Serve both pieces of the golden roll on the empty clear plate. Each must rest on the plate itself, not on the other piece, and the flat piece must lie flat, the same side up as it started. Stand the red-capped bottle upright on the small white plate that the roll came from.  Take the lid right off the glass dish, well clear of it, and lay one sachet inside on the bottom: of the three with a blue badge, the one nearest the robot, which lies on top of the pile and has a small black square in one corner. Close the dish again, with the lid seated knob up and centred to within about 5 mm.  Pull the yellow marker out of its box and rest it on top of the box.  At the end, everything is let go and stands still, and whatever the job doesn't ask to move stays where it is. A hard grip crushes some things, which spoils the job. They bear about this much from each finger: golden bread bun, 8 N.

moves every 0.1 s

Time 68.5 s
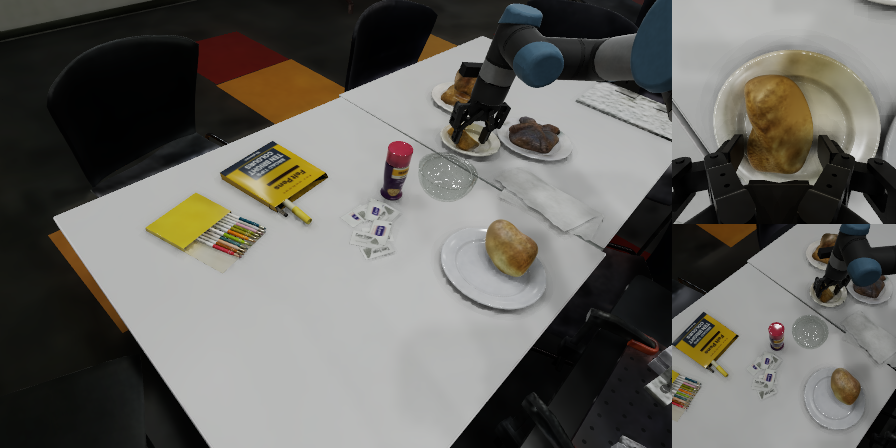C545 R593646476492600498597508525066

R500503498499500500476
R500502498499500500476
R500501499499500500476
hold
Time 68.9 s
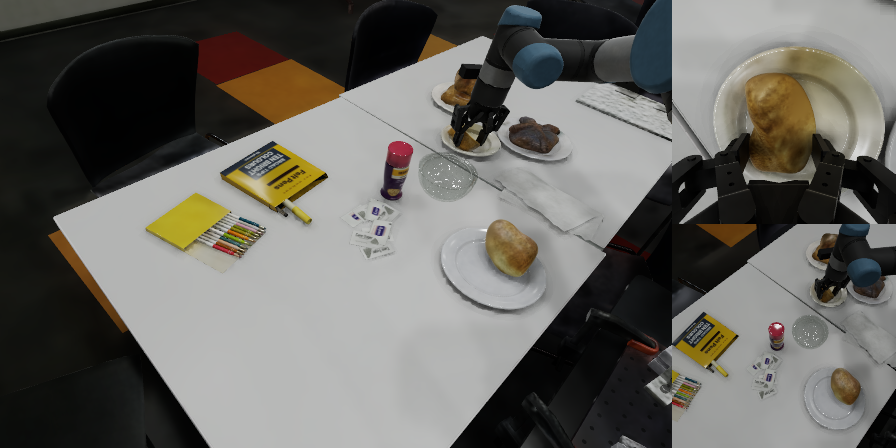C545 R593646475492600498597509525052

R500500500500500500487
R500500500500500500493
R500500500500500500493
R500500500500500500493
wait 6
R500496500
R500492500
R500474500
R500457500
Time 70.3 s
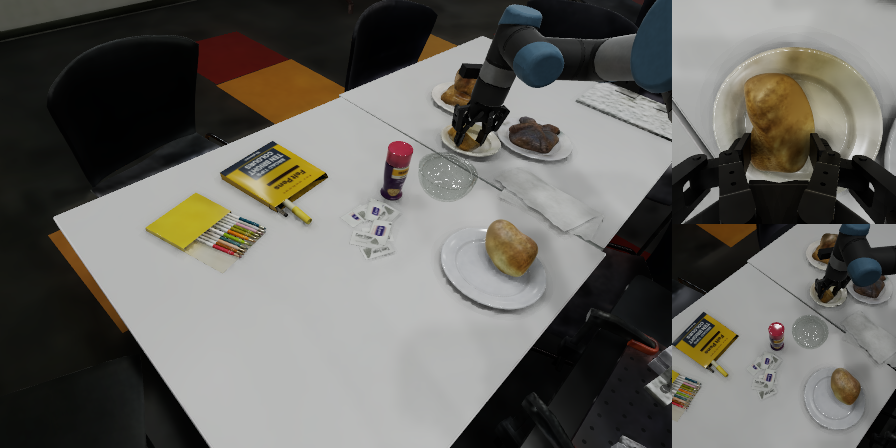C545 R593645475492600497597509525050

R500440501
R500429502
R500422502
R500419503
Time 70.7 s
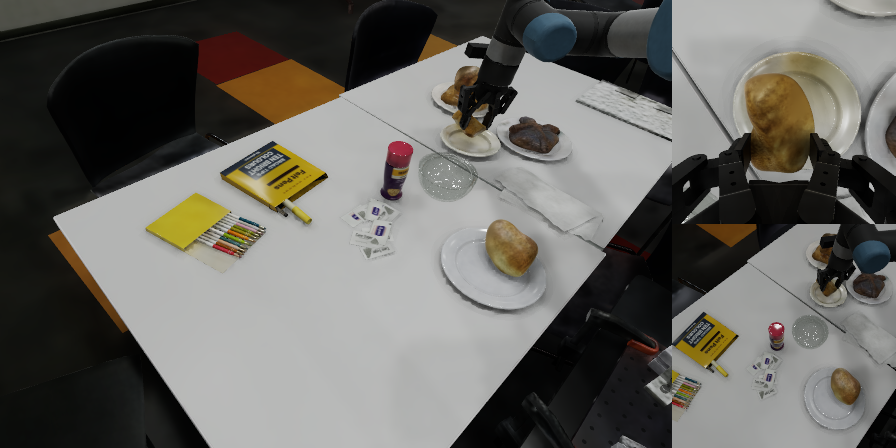C545 R593632475492600496597509525050

R500418503
R500417503
R500434502
R500452502
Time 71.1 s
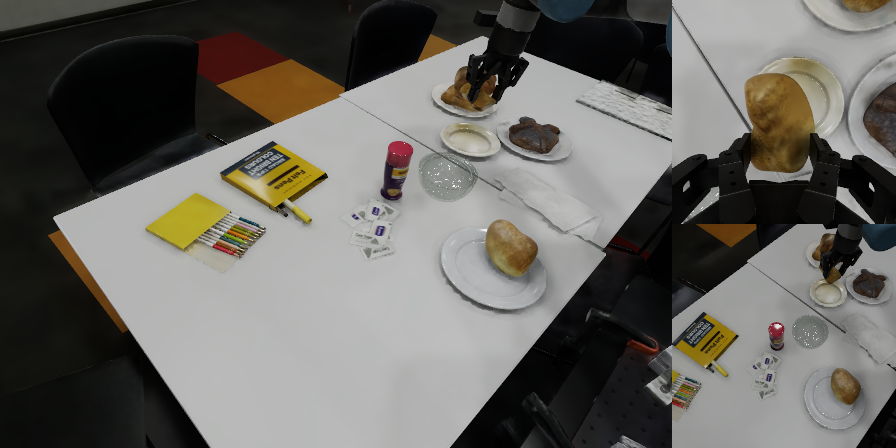C545 R593615475492600496597509525050

R500468502
R500480502
R500486502
R500489502
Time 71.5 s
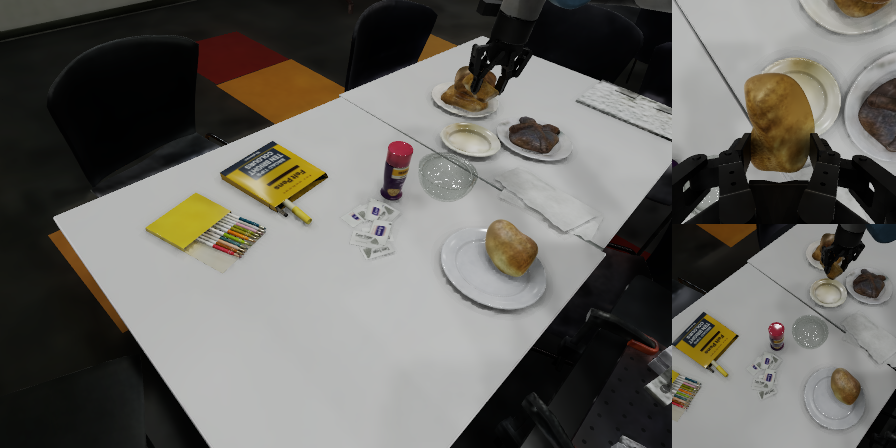C545 R593611475492600496597509525050

R500490502
R500493502
R500496501
hold
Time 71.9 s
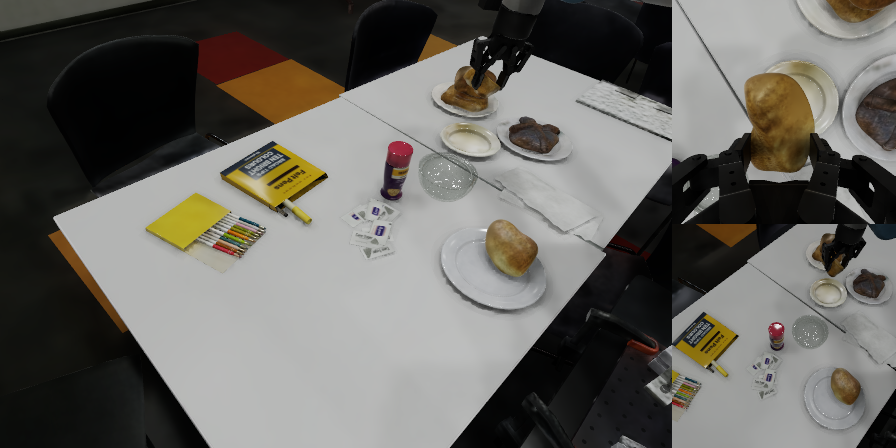C545 R593608475492600498597509525050

hold
R500502500
R500503500
R500503500
R500503500
R500502500
R500502500
R500502499
R500502499
R500502500
R500502499
R500502499
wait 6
R499500499
R495500493
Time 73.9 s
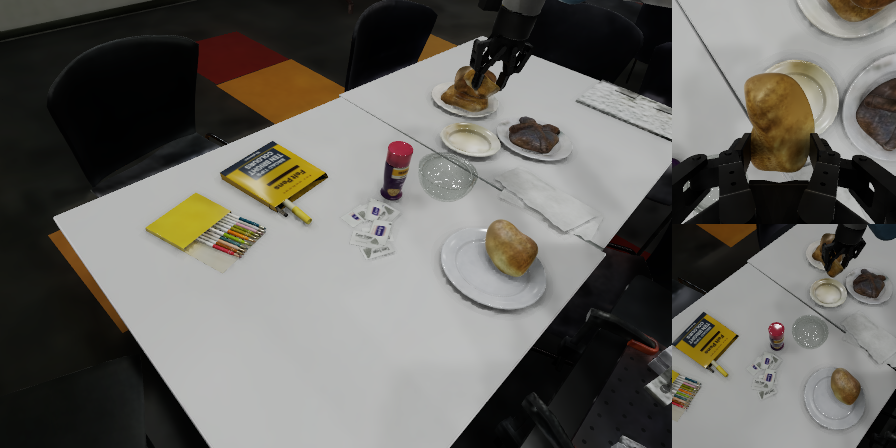C545 R593609475492600497597509525050

R489501484500502500490
R482501473500503500490
R476501460501505500490
R470502447501506500490
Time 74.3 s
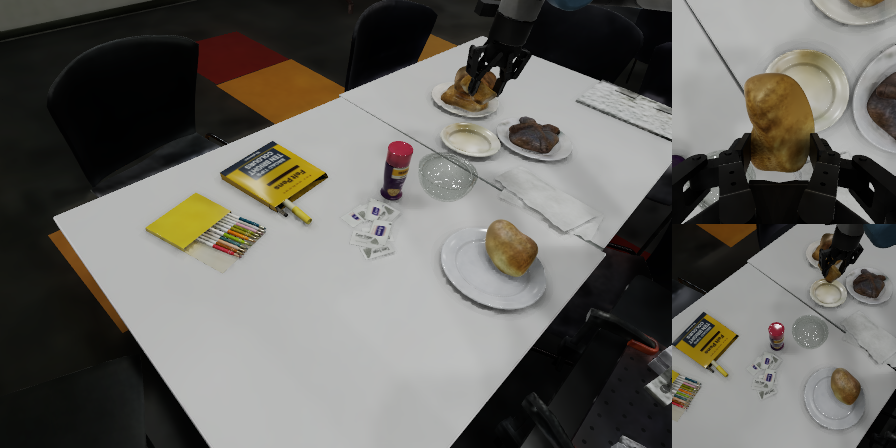C545 R590611469492600497597509522050

R466504433501508500490
R463506420501509500490
R463508407501510500490
R464510395501510500490
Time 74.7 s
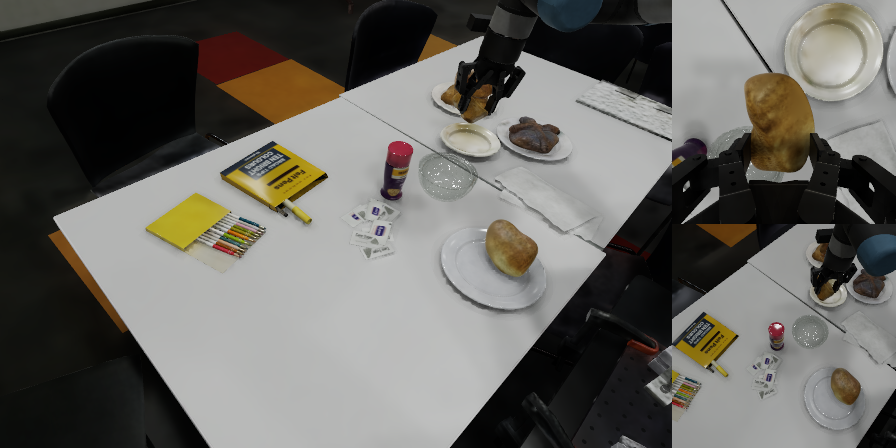C545 R582613452492600498598508515050

R467512385501511500490
R471514378501511500490
R476516372501511500490
R483512401500508500490
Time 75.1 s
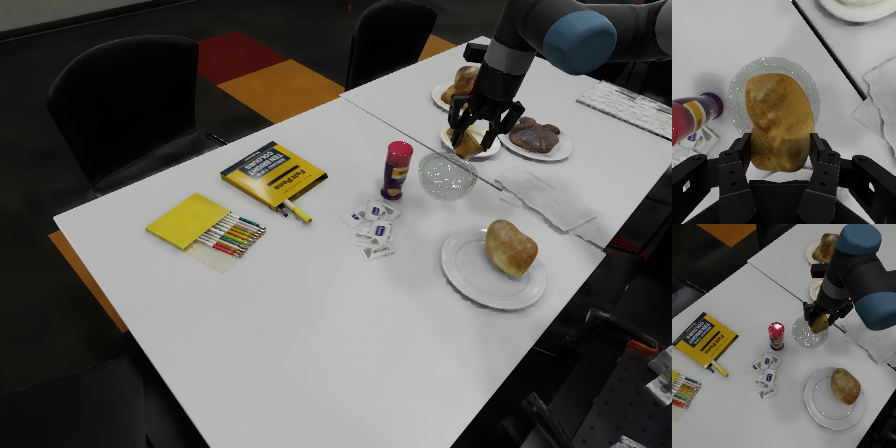C545 R575617423492600499599508506050

R488513400500508500490
R492514399500508500490
R495516394501508500490
R498517392501508500490
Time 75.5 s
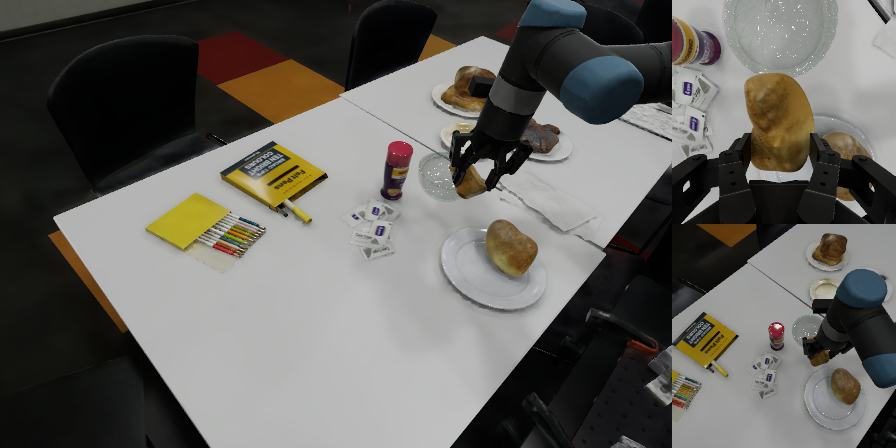C545 R572621399492600499600508499050

R501516397501508500490
R503515408501507500490
R504512424501506500490
R503508444501504501490
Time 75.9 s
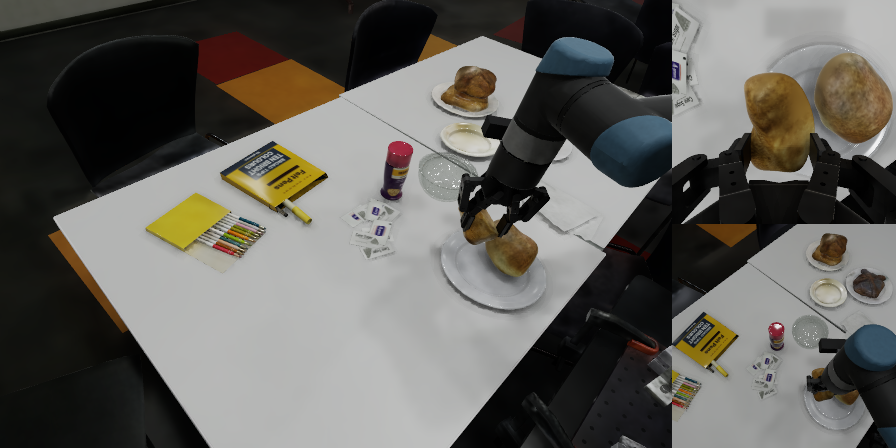C545 R573625376492600500599508493050

R502504464
R501501480
R500500490
R499499496
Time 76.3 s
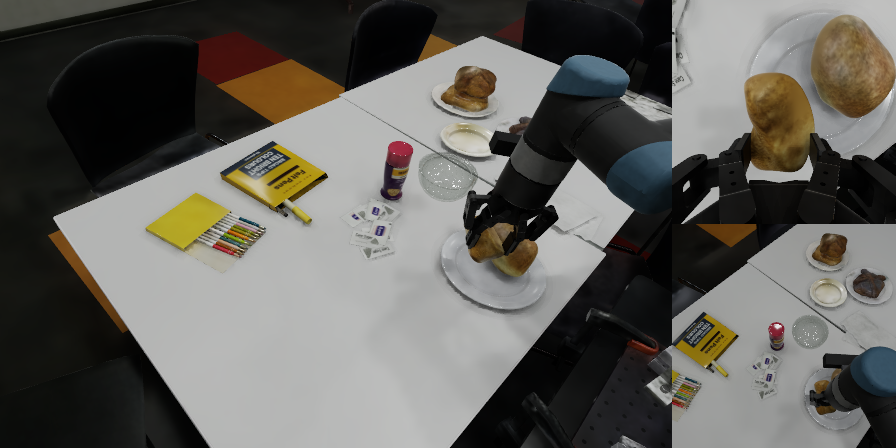C545 R574626370491600500599509492050

R499498499
R499498501
R499499502
R500499502
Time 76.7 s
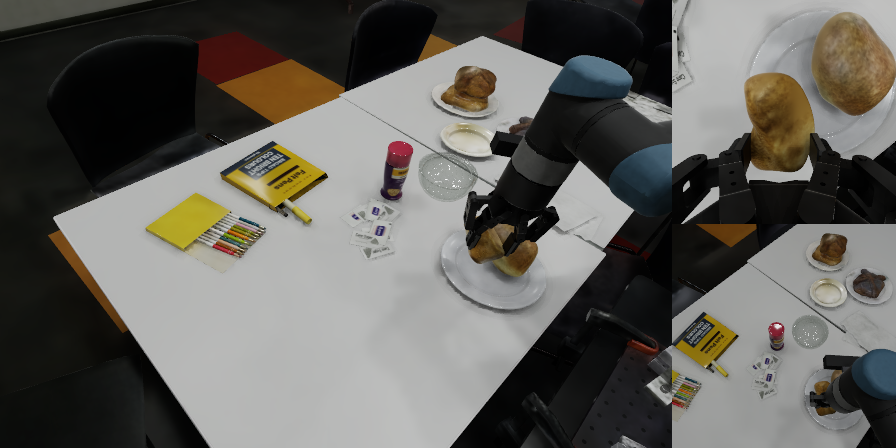C545 R573626369491600501599509492050

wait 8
R500507500
R500513499
R500518499
R500522499
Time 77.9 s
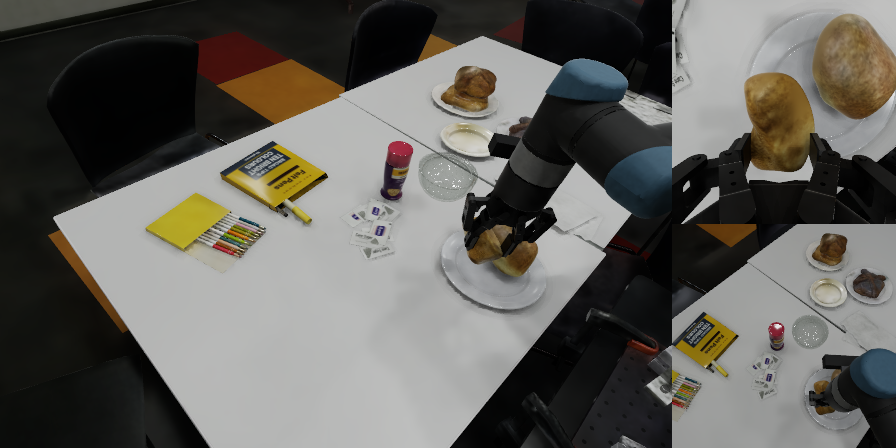C545 R573628370491600501599509492050

R500524499
R500525499
R500525498
R500525498
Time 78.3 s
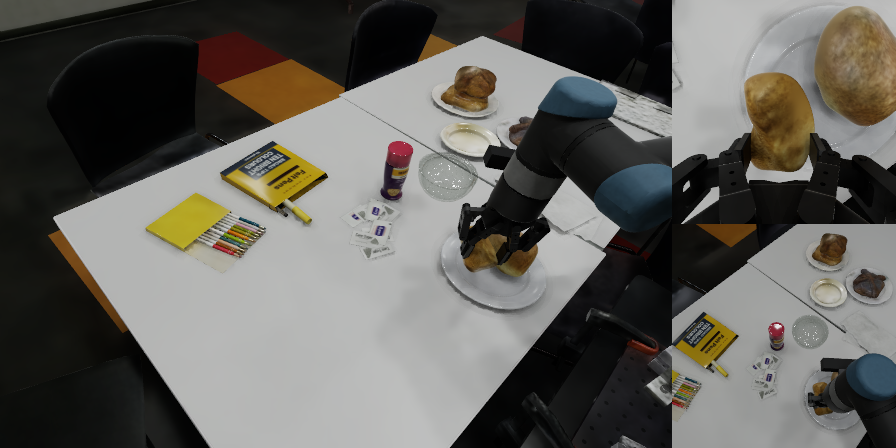C545 R573633370491600501599509492050

R500525498
R500525498
R501523498
R501521498
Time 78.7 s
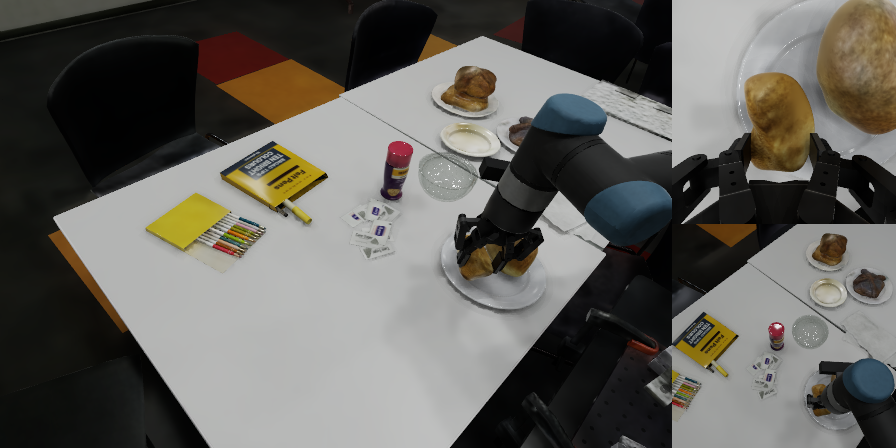C545 R573639370491600501599509492050

R501518498
R500515498
R500512498
R500510498
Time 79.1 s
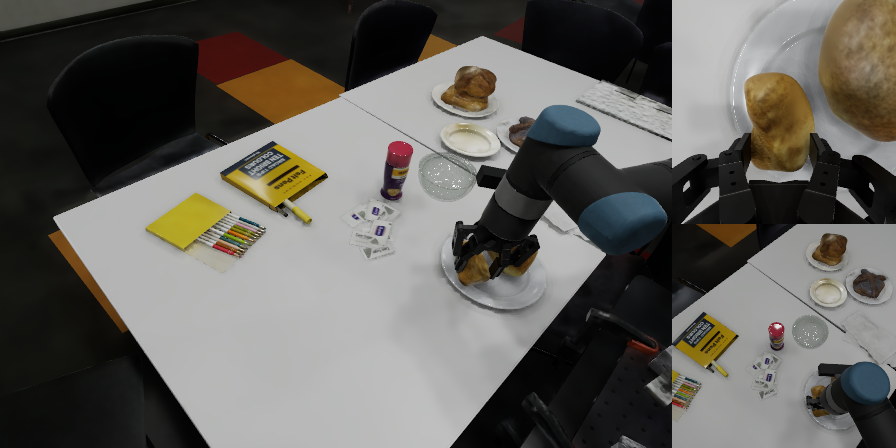C545 R573643370491600501599509492050

R500507498
R500505498
R500503498
R500502498
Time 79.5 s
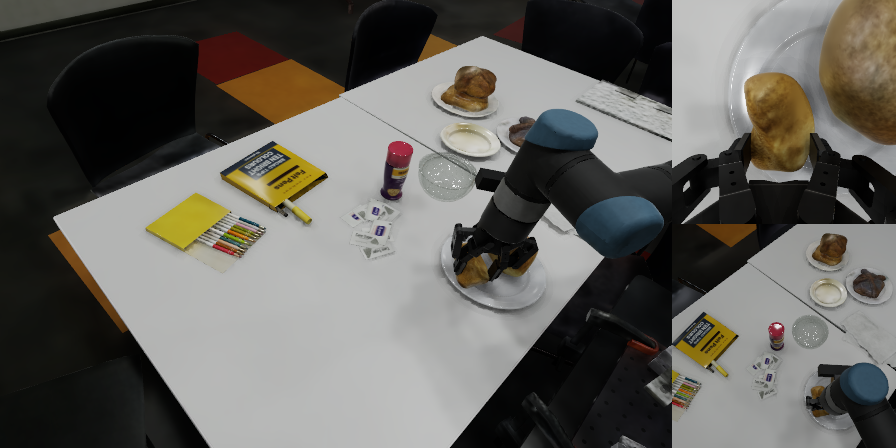C545 R573644370491600501599509492050

R500502498499500499514
R500501498499500499509
R500500498500500499509
R500500499500500500509
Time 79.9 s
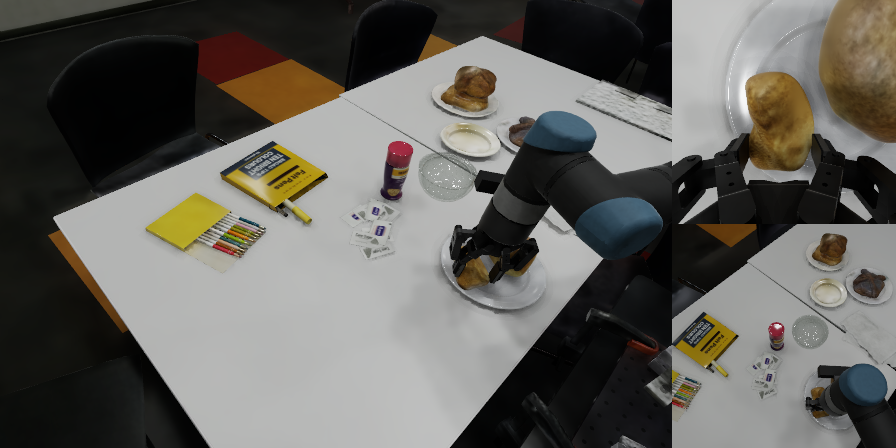C545 R573644369492600500599508492057

hold
hold
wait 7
R500495501
R500491501
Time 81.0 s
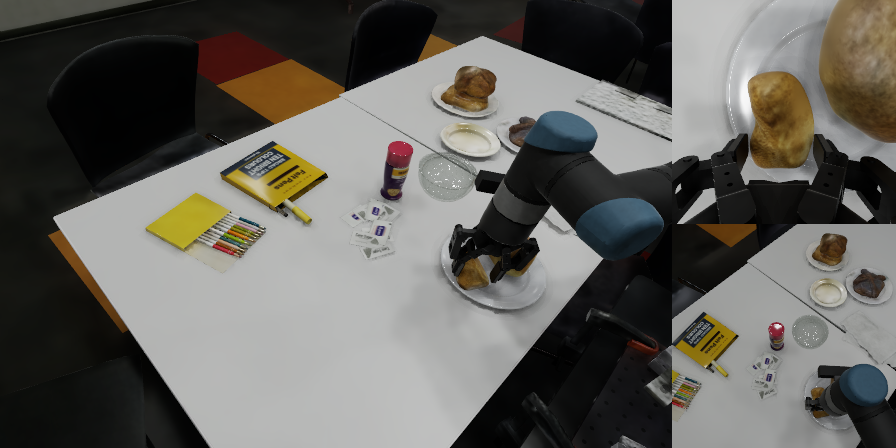C545 R573644369491600501599509492059

R500474500
R500457500
R500443501
R500433501
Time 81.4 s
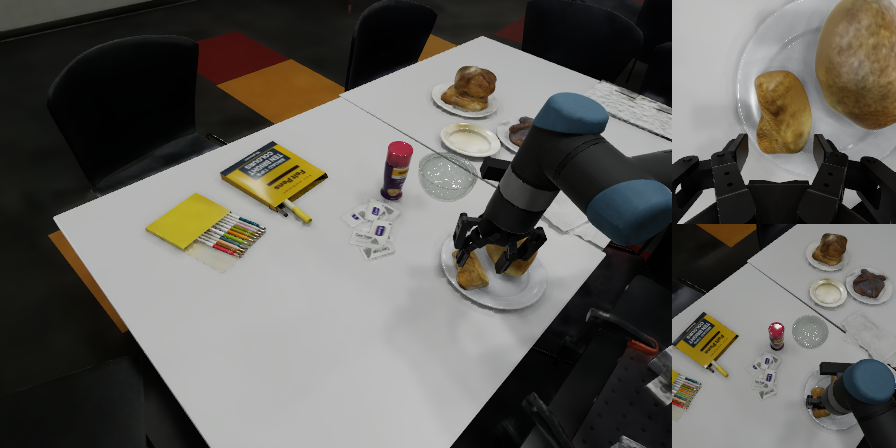C545 R573636369491600500599509492059

R500446501
R500461501
R500477501
R500488501
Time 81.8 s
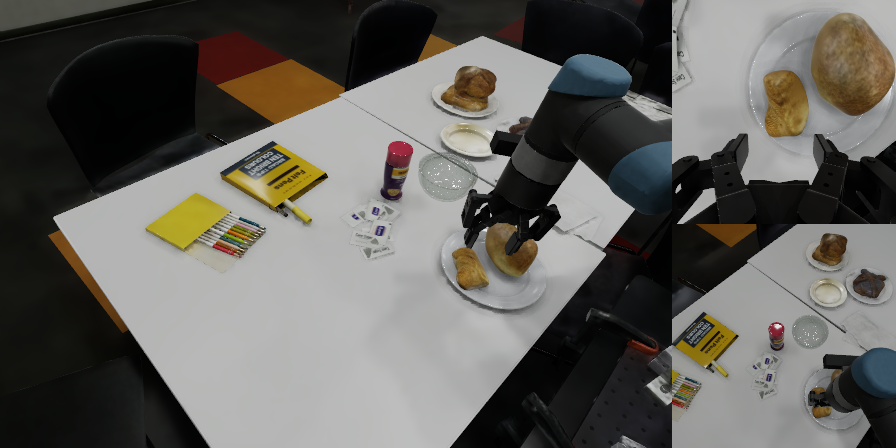C545 R573625369491600500599509492059

R499494501
R499497501
R499498501
hold
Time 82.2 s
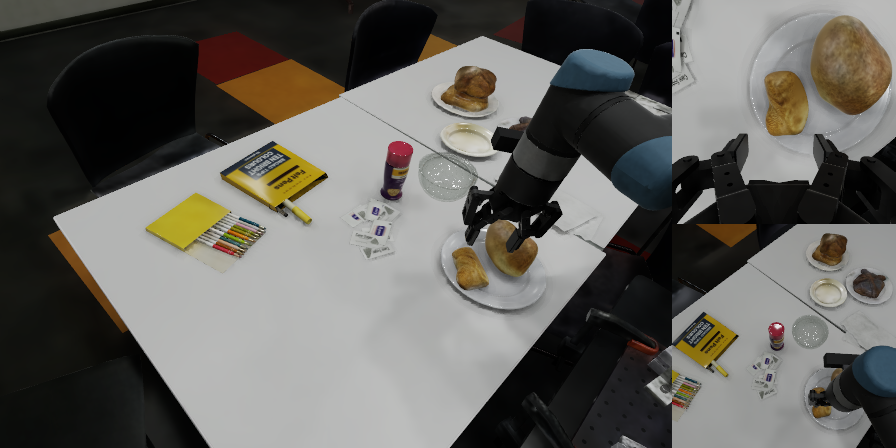C545 R573624369491600501599509492059

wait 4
R499501503
R494498514
R488495529500501499500
R479491547499501498500
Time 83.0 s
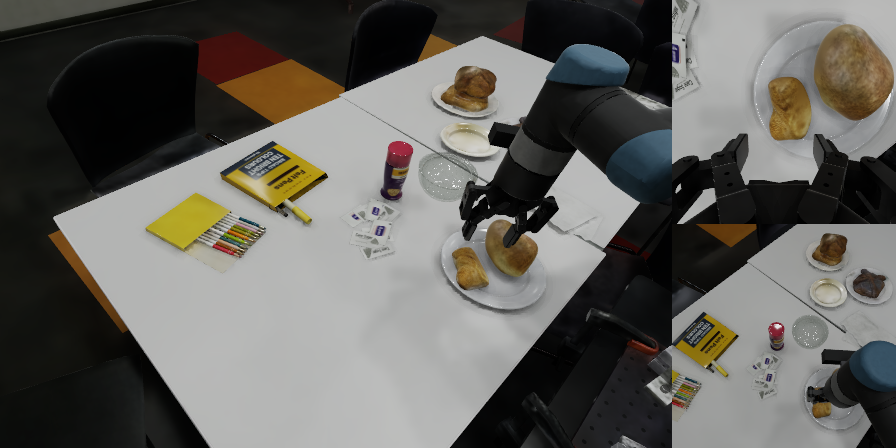C545 R572623373491600501599509492059

R471487565499502497500
R464484579499502497500
R457483589499503496500
R453483595499503496500
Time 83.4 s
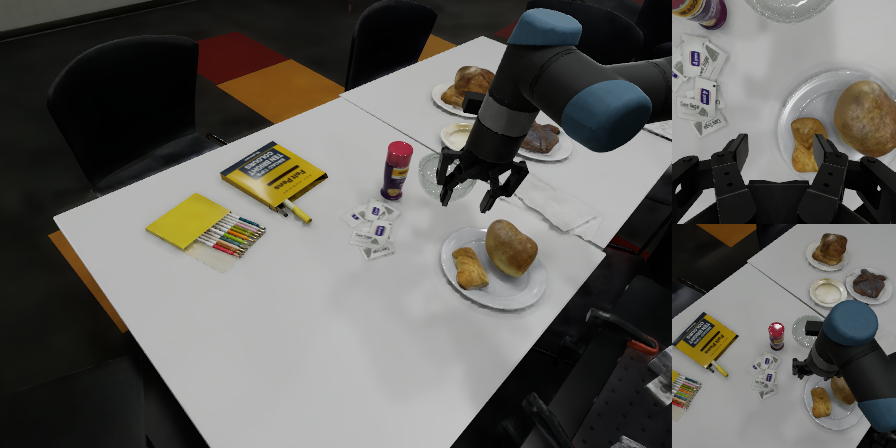C545 R564619390494600500599506490059

R450484596499503496500
R449486593499503496500
R450488587499503496500
R453491577499503496500
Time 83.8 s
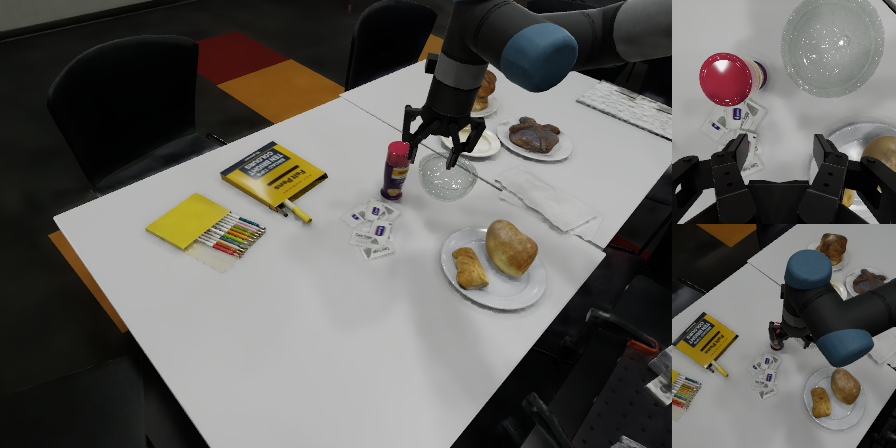C545 R552615413497600500599503487059

R459493566500502496500
R466496552500502497500
R475498538
R484500524
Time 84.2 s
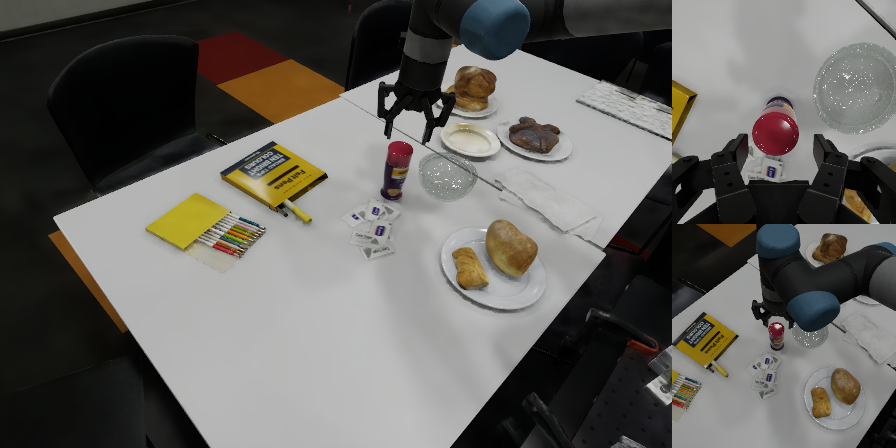C545 R543613427499600500599501486059

R491501513
R496502506
R499503503
R500503501
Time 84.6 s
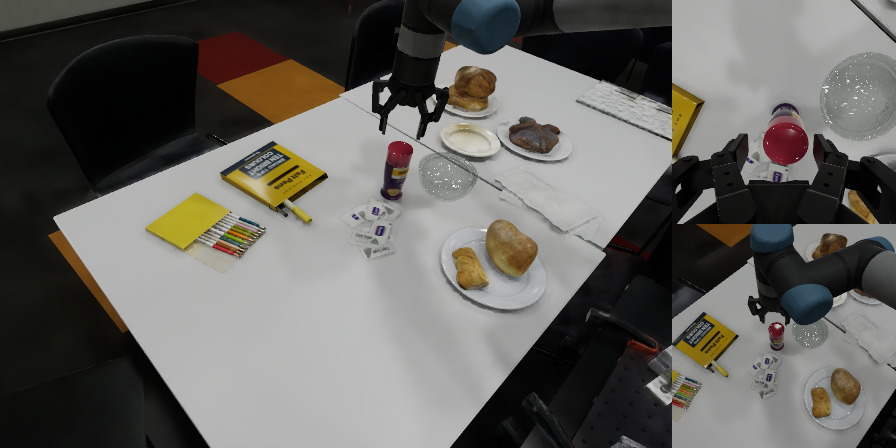C545 R541613429499600500599501485059

R500503500
R501503500
R501502500
hold
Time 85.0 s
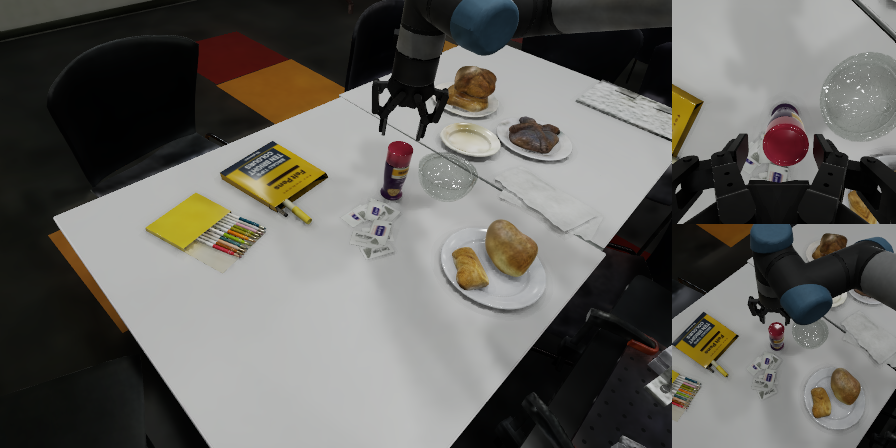C545 R541614429500600500599500485059

hold
hold
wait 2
R501504497500500500512
R501509493500500500512
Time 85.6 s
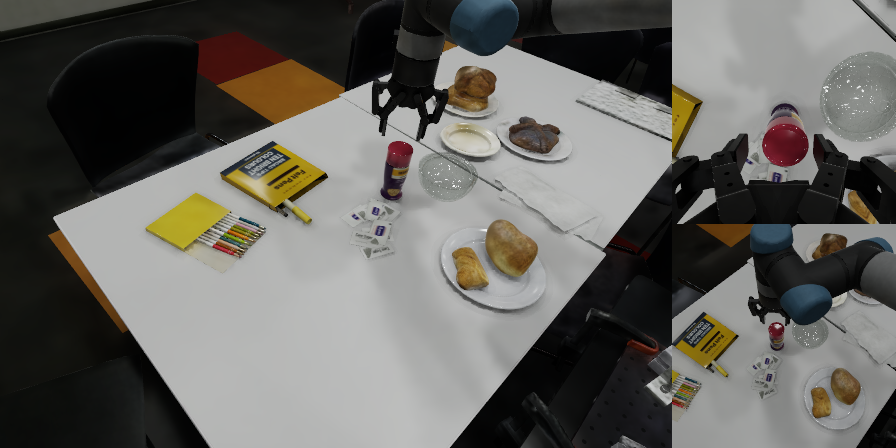C545 R541614429500600500599500485059

R502512491500500500512
R502516491500500500512
R502518491
R501515493
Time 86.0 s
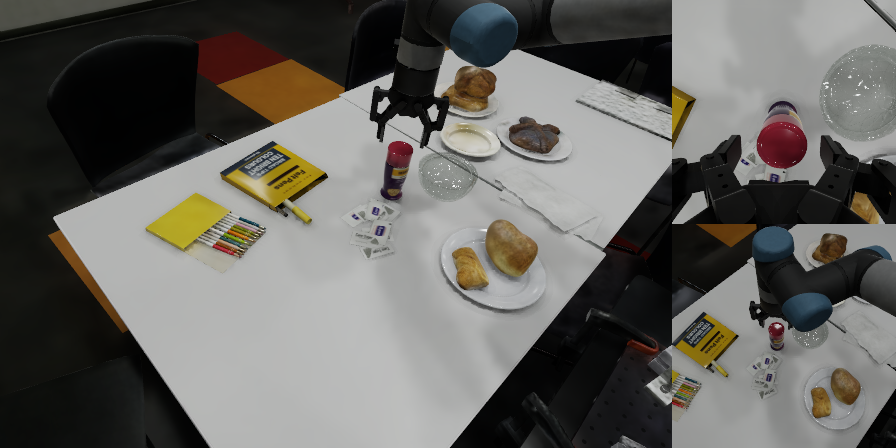C545 R542618427500600500599500485070

R500517494
R500519496
R500516497
R500516497
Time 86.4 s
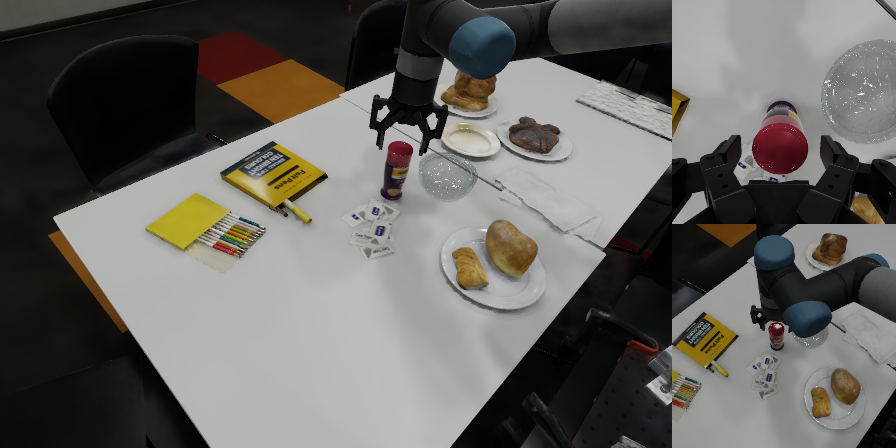C545 R542621426500600500599500485070

R499515498
R499514498
R499514498
R499512498
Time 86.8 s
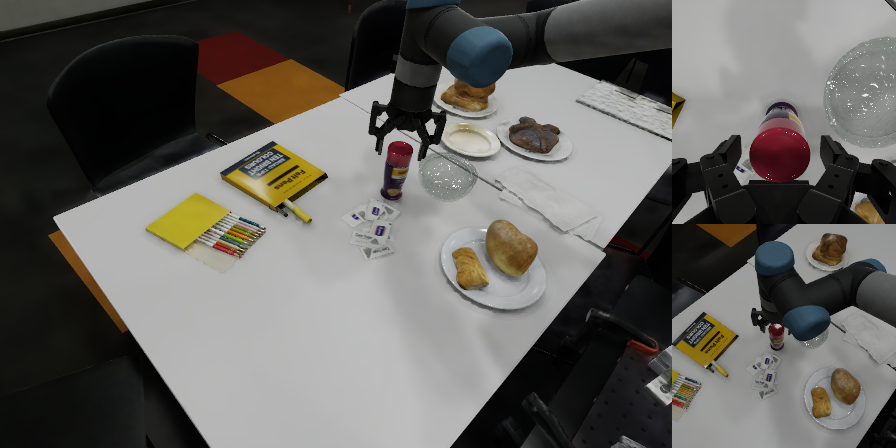C545 R542624426500600500599500485070

R499511498
R500508498
R500506498
R500504498
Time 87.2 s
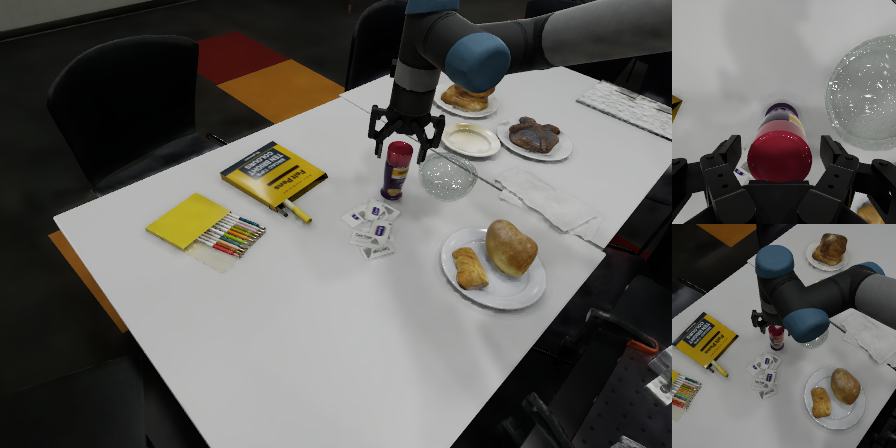C545 R542626426500600500599500485070

R500503499
R500502499500500500468
R499502499500500500468
R499501499500500500468
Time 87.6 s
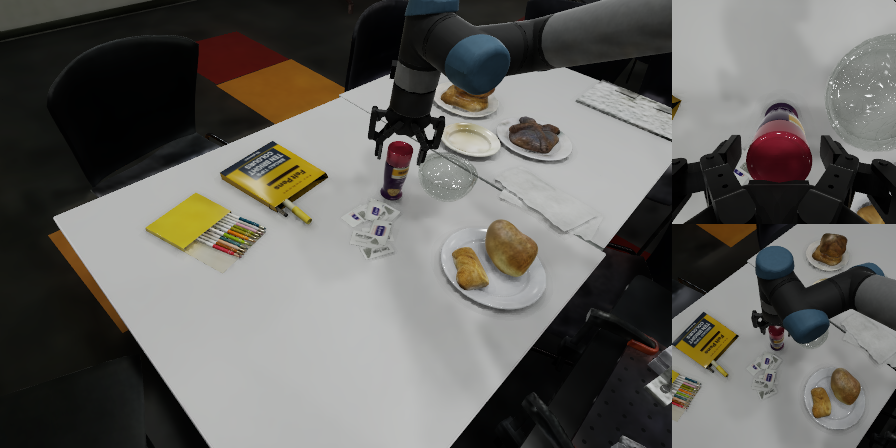C545 R542627426500600500599500485065

hold
R500500499500500500479
R500500500500500500492
R500500500500500500492
R500500500500500500492
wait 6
R500496500
R500492500
R500475500
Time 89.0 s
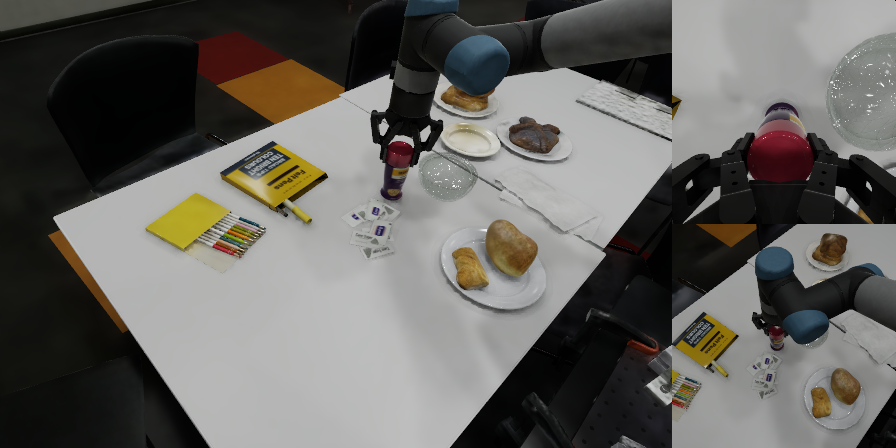C545 R542627426500600500599500485046

R500458500
R500443501
R500432501
R499426501
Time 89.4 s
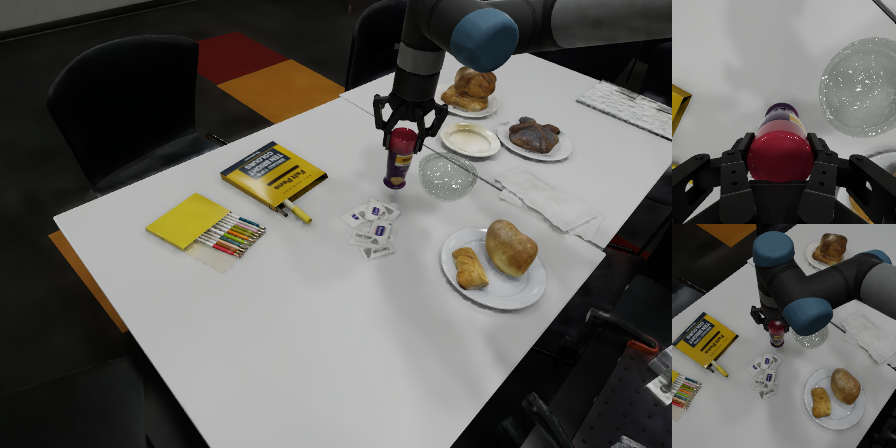C545 R542617425500600499599500485046

R499423501
R499439502
R499456502
R500471502
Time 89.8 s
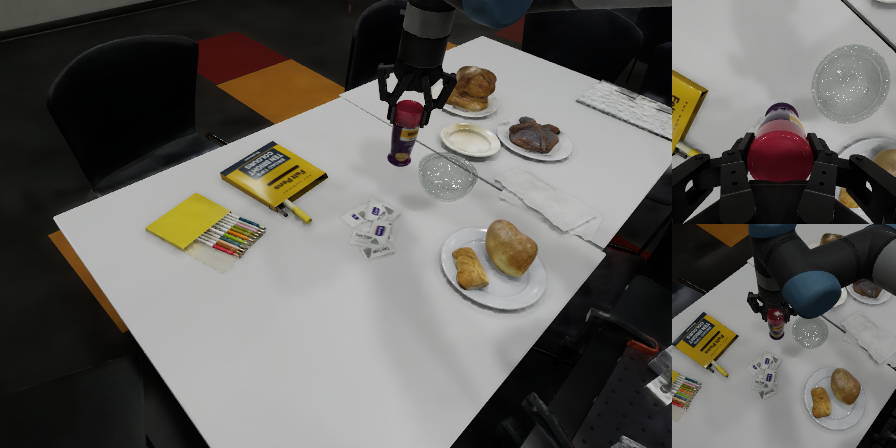C545 R542603425500600499599500485046

R500482501
R500487501
R500491501
R500495501
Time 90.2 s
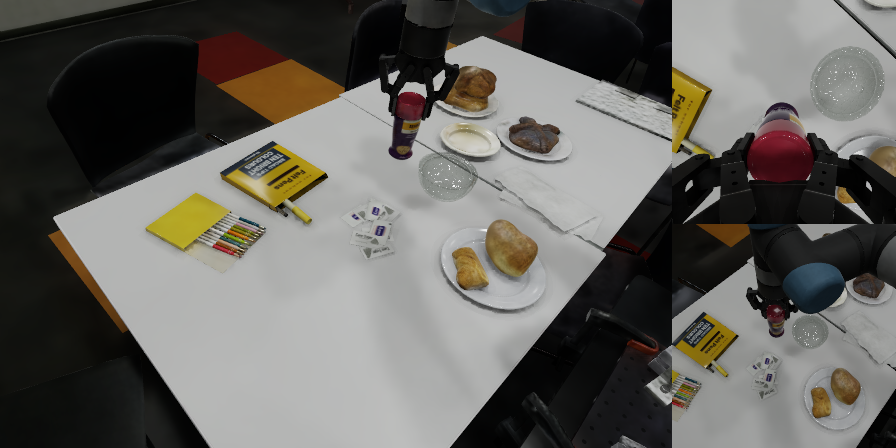C545 R542600426500600500599500485046

R500498501
hold
R500502501
R500503500
R500503500
R500503500
R500503500
R500503500
R500503500
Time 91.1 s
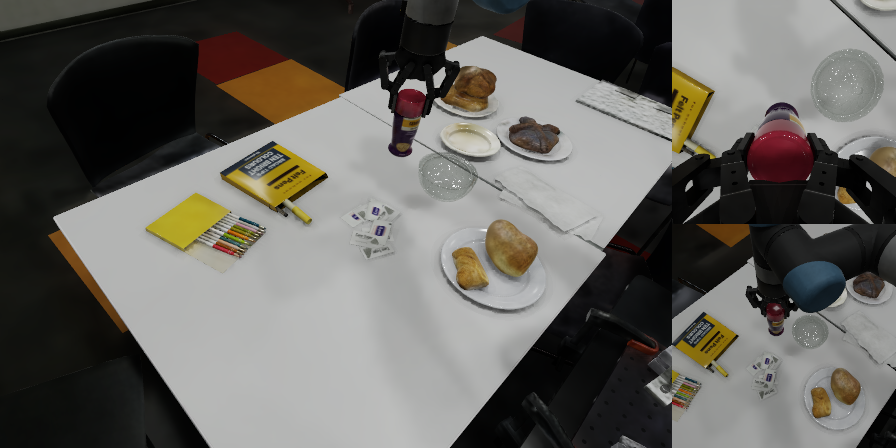C545 R542599426500600501599501485046

R501503499
R501502499
hold
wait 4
R511504519500503500490
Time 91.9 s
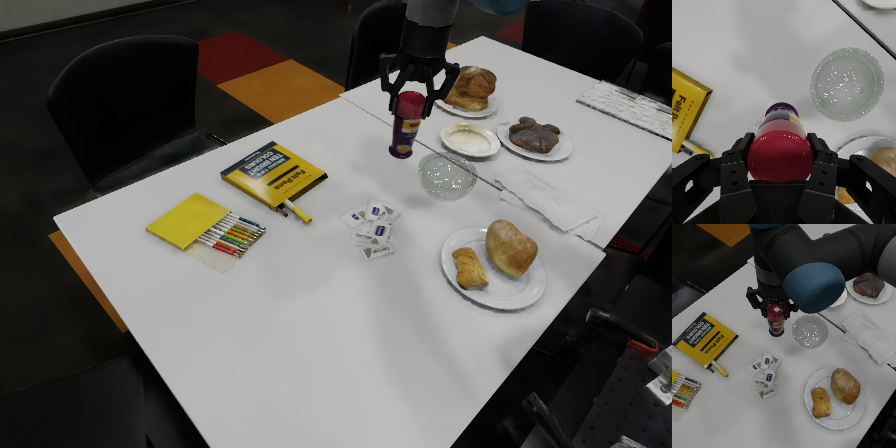C545 R542599426500600500599500485046

R544517565500511500490
R592535619500520500490
R586532610500519500490
R571525587500515500490
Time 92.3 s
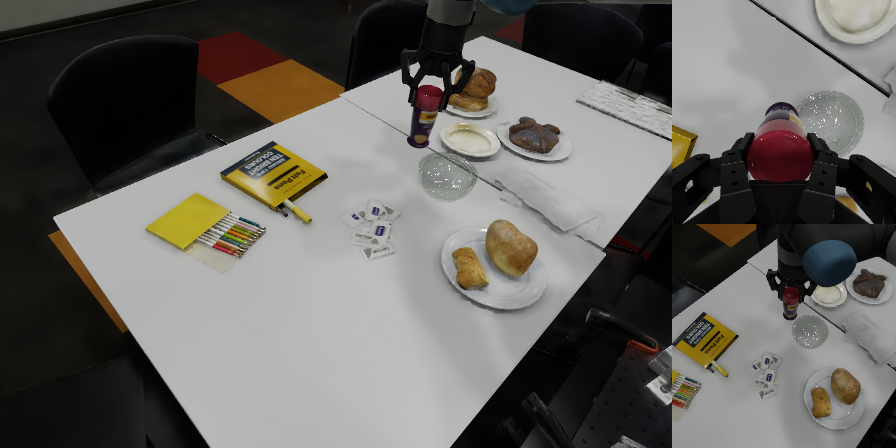C545 R557605446500600500596500474046

R601536601500520500490
R579528576500515500490
R610539592500520500490
R588530570500515500490
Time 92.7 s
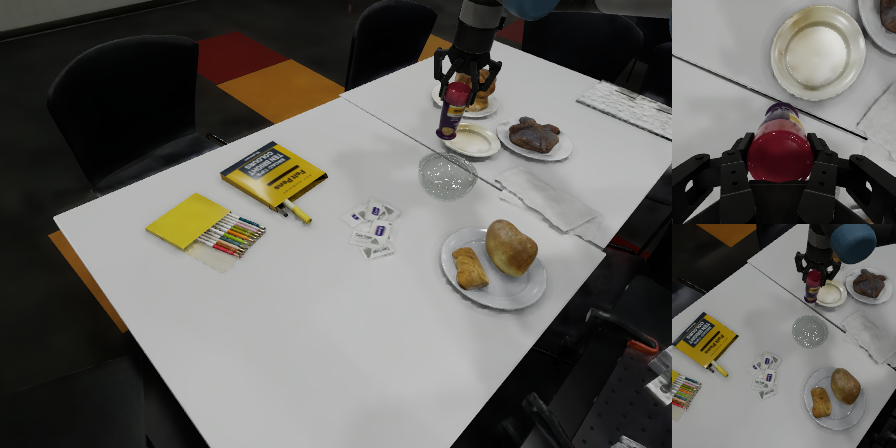C545 R578613466500600500592500461046

R585529562500514500490
R560520542500510500490
R539512527500506500490
R522506515500504500490
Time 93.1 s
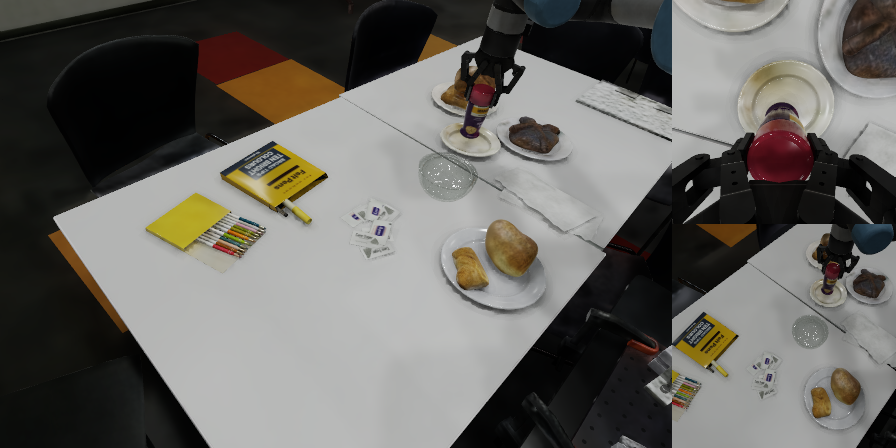C545 R594619478500600499588500452046

R511502508
R505501504
R502500502
hold
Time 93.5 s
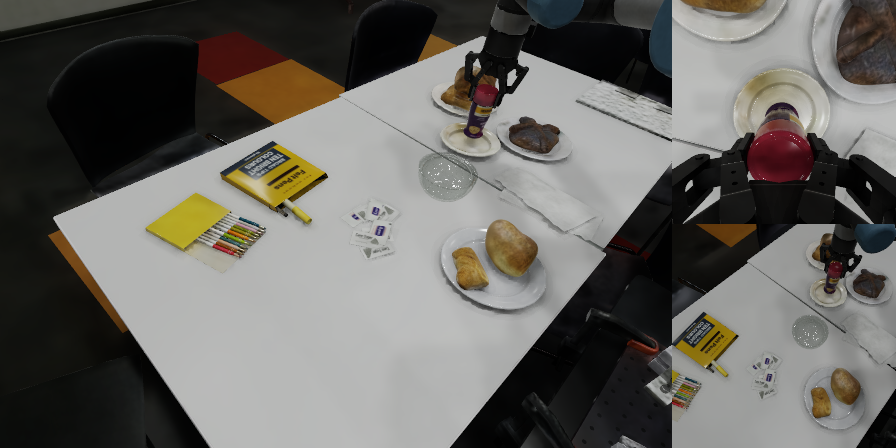C545 R596620479500600499587500451046

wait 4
R499505498
R499510495
R499514495
R499516496
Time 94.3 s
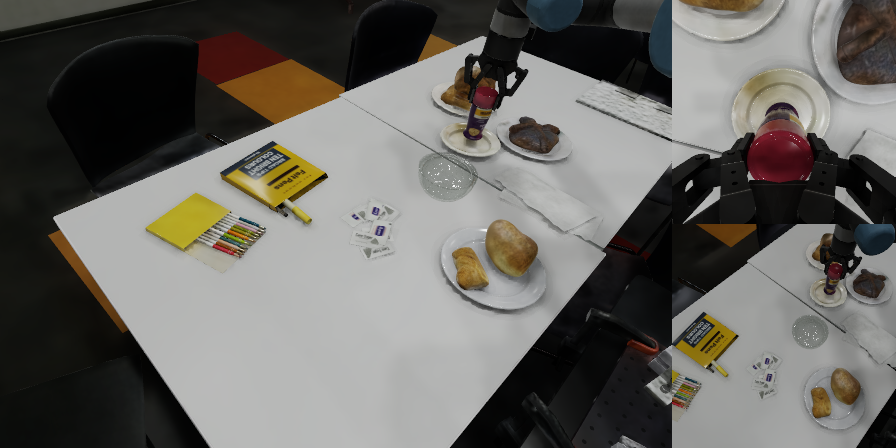C545 R596621479500600499587500451046

R499514497
R499513498
R499512498
R499511498
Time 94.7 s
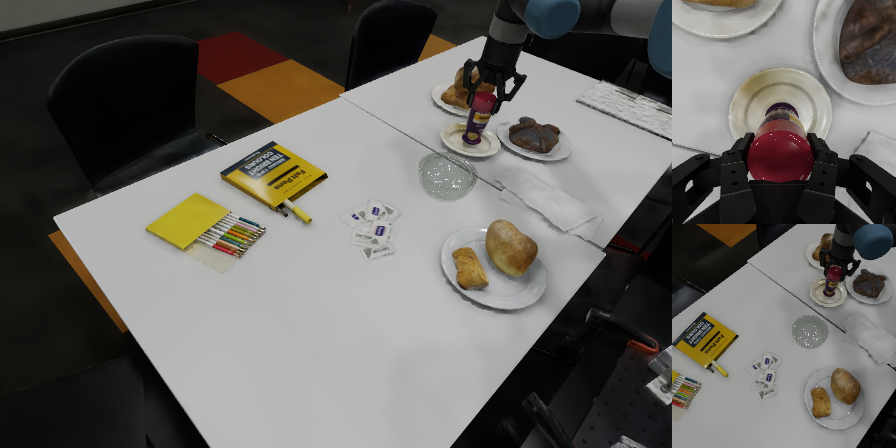C545 R596624479500600500587500451046

R499508498
R499506499
R499505499
R499504499
